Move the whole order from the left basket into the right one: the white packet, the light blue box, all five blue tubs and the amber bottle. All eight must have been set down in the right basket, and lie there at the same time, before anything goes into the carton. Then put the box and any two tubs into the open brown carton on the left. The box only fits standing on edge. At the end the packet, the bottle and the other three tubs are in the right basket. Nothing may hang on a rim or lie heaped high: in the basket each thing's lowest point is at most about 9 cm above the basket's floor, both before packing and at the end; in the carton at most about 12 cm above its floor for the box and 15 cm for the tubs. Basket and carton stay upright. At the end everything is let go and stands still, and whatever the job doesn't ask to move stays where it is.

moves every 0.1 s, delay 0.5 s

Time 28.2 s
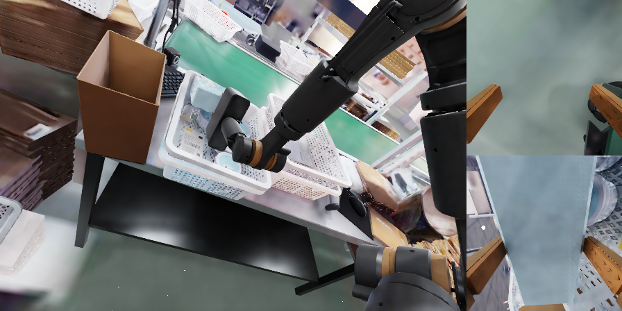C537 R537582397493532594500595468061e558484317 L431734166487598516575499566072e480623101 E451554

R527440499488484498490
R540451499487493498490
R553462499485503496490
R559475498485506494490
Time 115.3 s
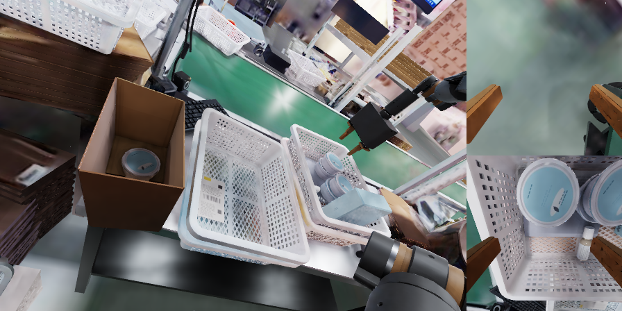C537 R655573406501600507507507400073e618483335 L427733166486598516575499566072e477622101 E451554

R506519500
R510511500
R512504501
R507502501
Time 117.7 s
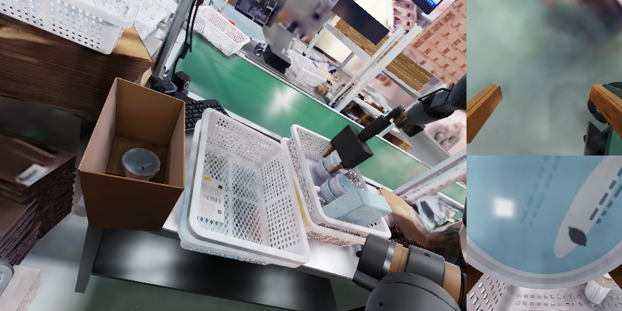C537 R659596406501600506512506401072e623490341 L427733166486598516575499566072e477622101 E451554

hold
hold
hold
hold
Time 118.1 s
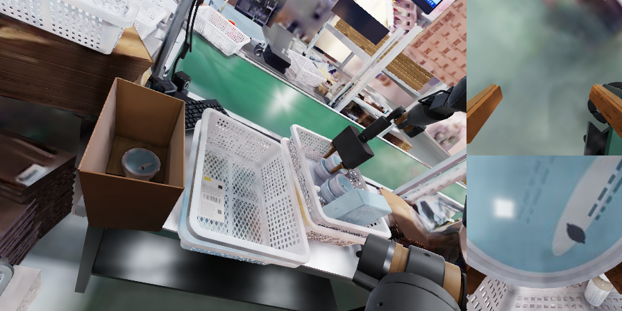C537 R660597406501600506512506401064e624491341 L427733166486598516575499566072e477622101 E451554

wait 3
R500499502501506500512
R499499505501511501512
R505500503500506501505
R512501501
R507501500
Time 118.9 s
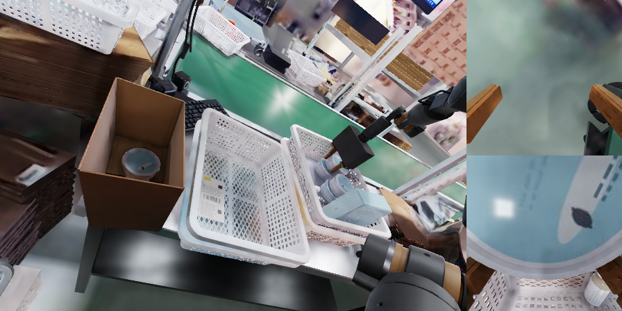C537 R660597406501600506512506401061e623491341 L427733166486598516575499566072e477622101 E451554

hold
R500500500500500500487
R500500500500500500487
R500500500500500500491
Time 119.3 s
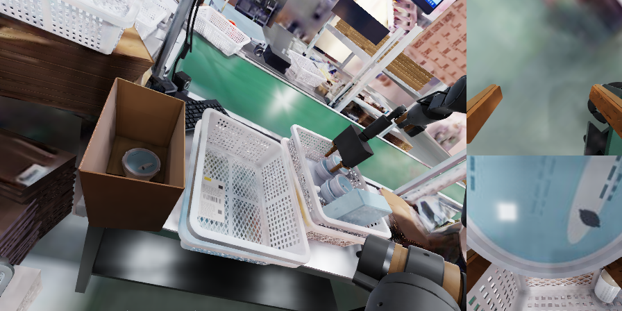C537 R661596407501600507502507400072e623492342 L427733166486598516575499566072e477622101 E451554

R500499500500500500491
R500500500500500500491
hold
hold
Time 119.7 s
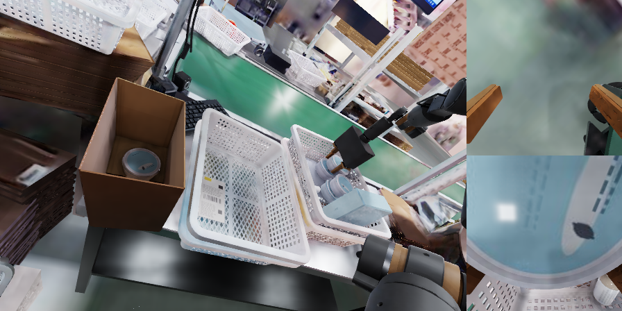C537 R662597407501600506502506400069e625493342 L427733166486598516575499566072e477622101 E451554

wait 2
R498486498
R495472496
R495470497
R496473497
R498485498
R500496500
hold
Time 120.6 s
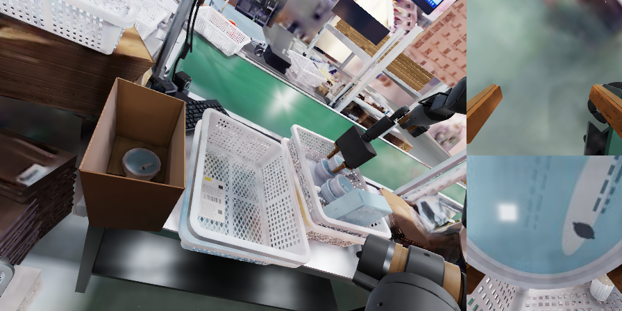C537 R662593406501600506502506400069e624491341 L427733166486598516575499566072e477622101 E451554

hold
R499483499
R498467497
R477468489
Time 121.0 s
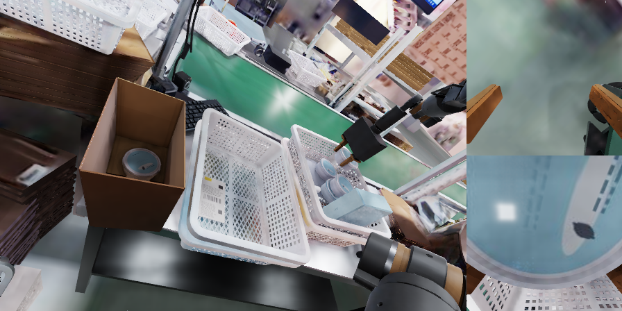C537 R661584405501600506502506400069e622487338 L427733166486598516575499566072e477622101 E451554

R457474480500499500490
R446483476
R443492475500498500490
R441494474
R442494475500498500490
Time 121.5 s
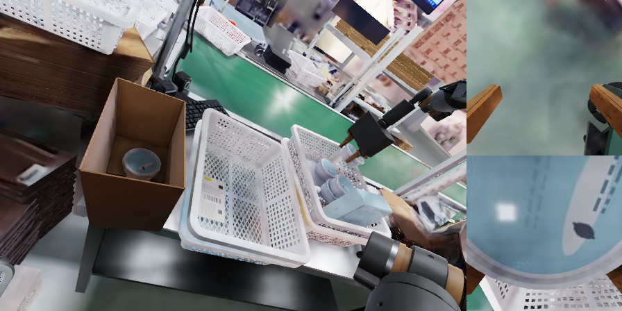C537 R659576403501600506502506400069e619483334 L427733167487598516575499566072e477622101 E451554

R442496474
R443495474
R443494474500498500490
R443495474
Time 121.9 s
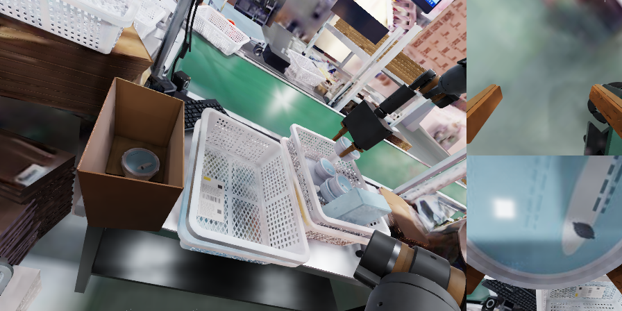C537 R636570393501600505504505400069e603472323 L427733166486598516575499566072e477622101 E451554

R443495474500498500490
R444495474
R443495475500498500490
R443495475
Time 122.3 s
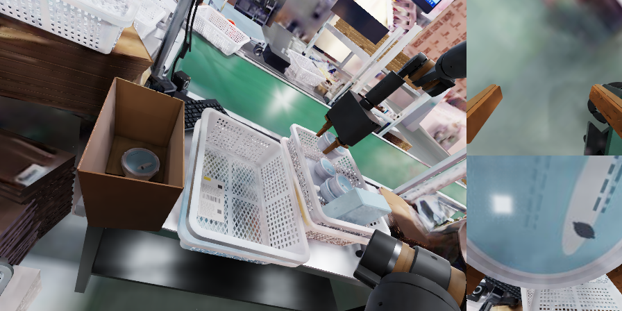C537 R611568381500600505505505400069e587466310 L427733166486598516575499566072e477622101 E451554

R443495474500498500490
R444495474
R443495474500498500490
R444495475
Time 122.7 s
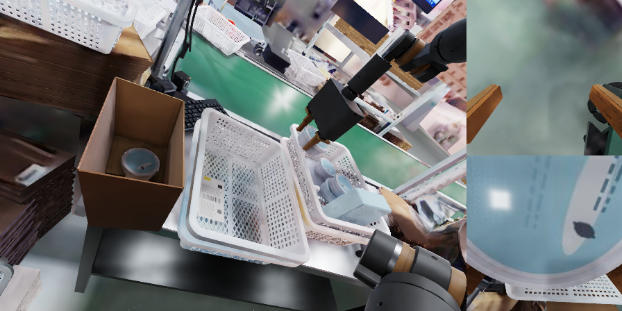C537 R587566370500600505507505400068e572465296 L427733166486598516575499566072e477622101 E451554

R444495475500498499490
R443496474
R443496475500498500490
R444496475500497500490
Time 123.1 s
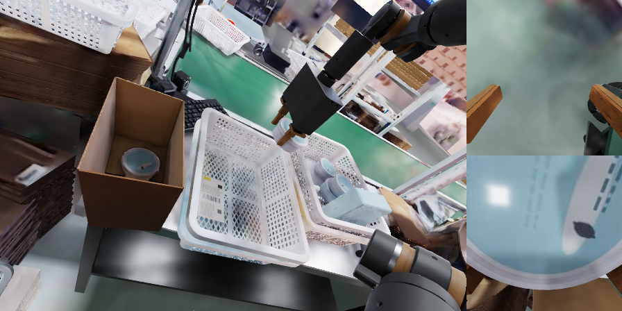C537 R562564358499600504509504400068e559468282 L427733166486598516575499566072e477622101 E451554

R444496474
R444496475
R443496475500498500490
R443496475
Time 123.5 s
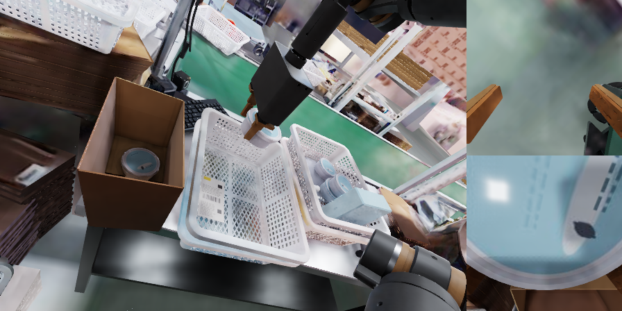C537 R537562347499600504510504401068e550473270 L427733166487598516575499566072e477622101 E451554

R445504476500498500490
R447511477500497500490
R465530487
R482546497
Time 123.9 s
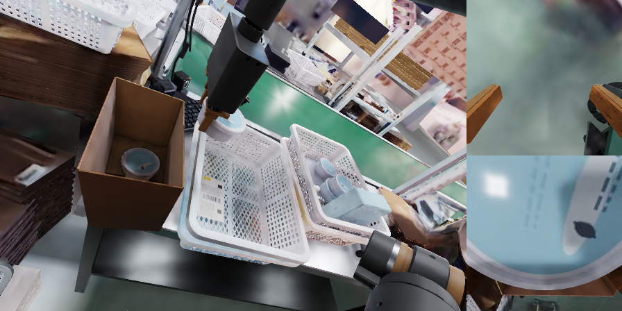C537 R512560336499600504512504401068e542480262 L427733166487598516575499566072e477622101 E451554

R495552502e489510508
R503553506e491508510
R507550499496500499490
R508547494494500499490
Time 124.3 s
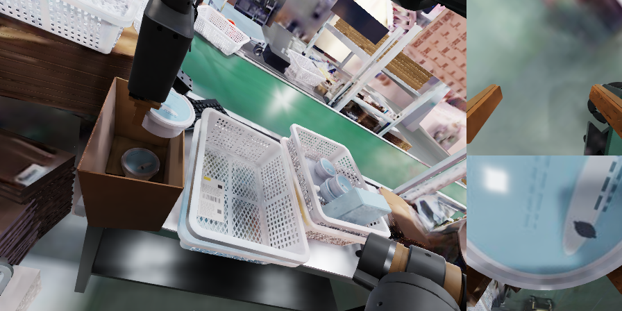C537 R489563326498600503515503401068e536486261 L427733166486598516575499566072e477622101 E451554

R509545488492500499490
R510542485490500498490
R508542492493500498490
R506543499497500499490
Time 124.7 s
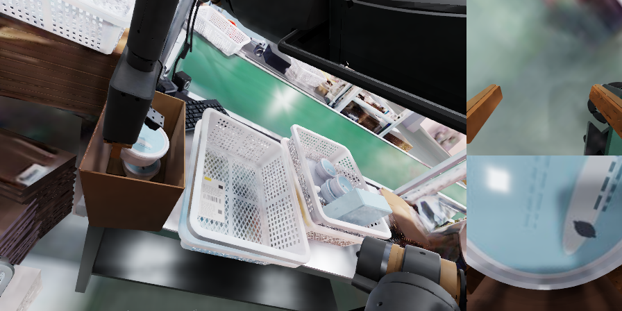C537 R487585327499600503516503401068e530491264 L427733166486598516575499566072e477622101 E451554

R505533501
R503523502
R502518502
R502516502
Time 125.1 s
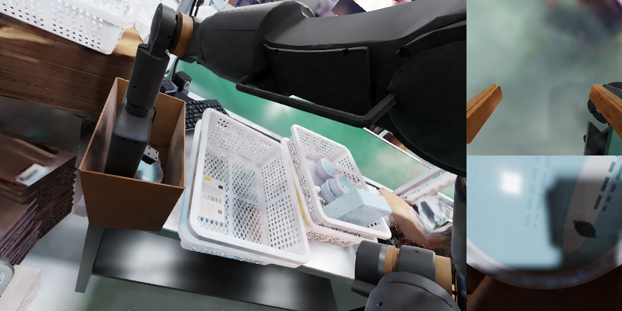C537 R490602323501600492516492402068e527495270 L427733166486598516575499566072e477622101 E451554

R501509501500501500514
R500502500500500500505
hold
hold
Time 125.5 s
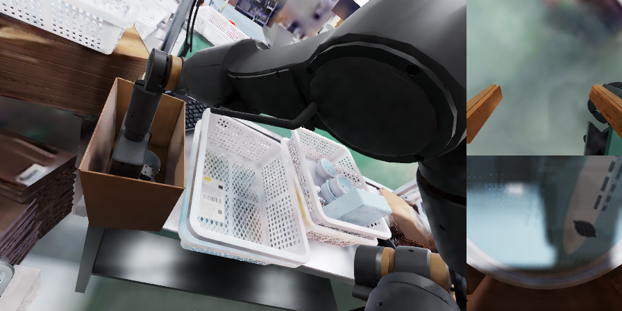C537 R492618324502599489516489402068e523501277 L427733166486598516575499566072e477622101 E451554

hold
hold
hold
hold
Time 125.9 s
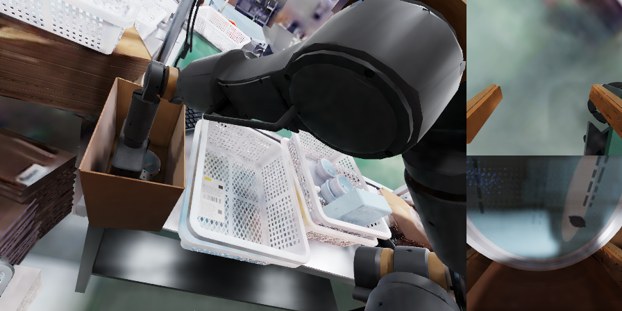C537 R492621324502599489516489402073e522502278 L427733166486598516575499566072e477622101 E451554

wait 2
R496490498
R491480496
R491461494
R494445492
R494439493
R494437492
R495437493
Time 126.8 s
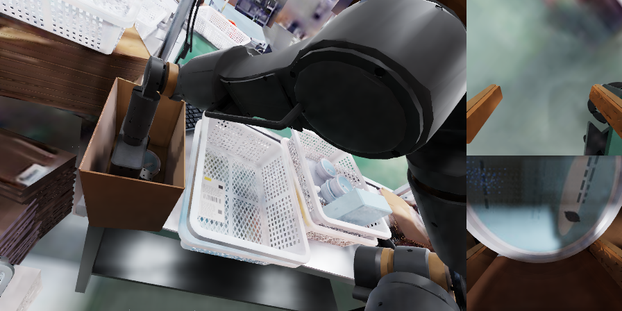C537 R491619323502599489516489402073e523501277 L427733166486598516575499566072e477622101 E451554

R497438493
R512443496
R528449501501501501500e527475488
R544469506502502501500e528476486
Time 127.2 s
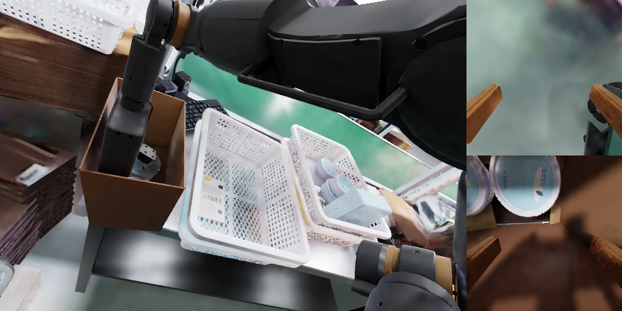C537 R488596319502599488516488402073e528493270 L427733166486598516575499566072e477622101 E451554

R556485511503501501500
R560493510
R560495510501502500500
R561496510501502500500
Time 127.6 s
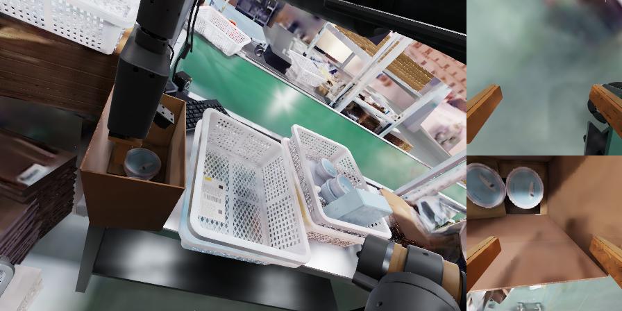C537 R492571317502599489516489402073e536485263 L427733166486598516575499566072e477622101 E451554

R560495511502501501500
R560495510502502501500
R560495510
R560496511502502500500
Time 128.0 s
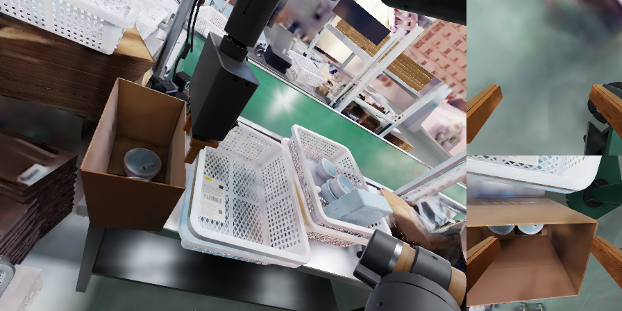C537 R516564321502600491516491402073e547477258 L427733166486598516575499566072e477622101 E451554

R559496511
R560496511501501501500e535485508
R560496510502501501500e537485508
R559496510
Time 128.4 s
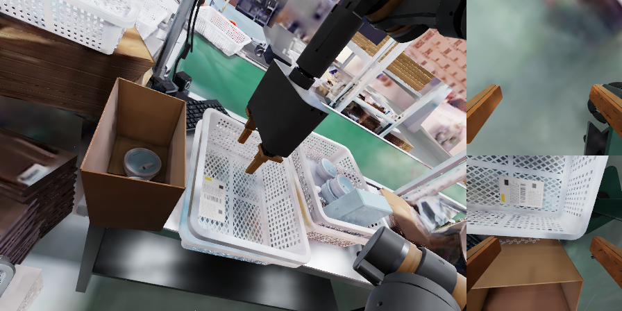C537 R542563326501600494514494401073e558470257 L427733166486598516575499566072e477622101 E451554

R559496511501502501500
R560496511502502500500
R560496511
R560497511501502501500
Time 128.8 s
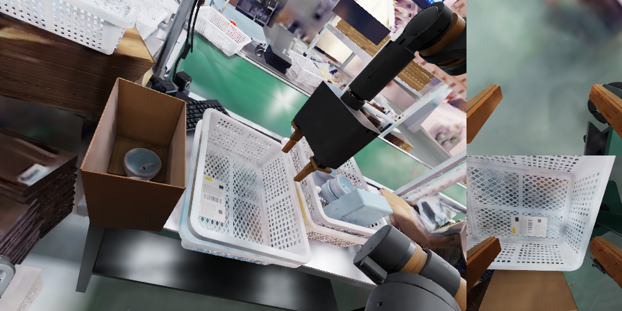C537 R569561331502600497513497401073e571464260 L427733167486598516575499566072e477622101 E451554

R560496511502502501500
R560496511502501501500
R560497511502502501500
R560497511
